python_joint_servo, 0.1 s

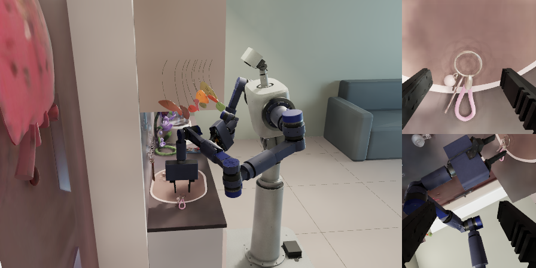R joints -60 91 25 -126 -6 57 136, 310 128 203, 57 81 -17, -43 11 -89, 52. L joints -1 58 -8 -99 -83 91 25, 475 291 48, 0 -4 -100, -100 2 0, 58. Camera 534 1778 871, -9 -93 -34, -100 10 0
right.servo_j([-1.045, 1.587, 0.443, -2.197, -0.111, 0.995, 2.375])
right.gripper.move(0.052)
left.servo_j([-0.014, 1.017, -0.136, -1.725, -1.440, 1.595, 0.437])
left.gripper.move(0.058)

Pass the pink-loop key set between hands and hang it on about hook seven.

left.servo_j([0.003, 1.019, -0.123, -1.723, -1.423, 1.576, 0.453])
left.gripper.move(0.050)
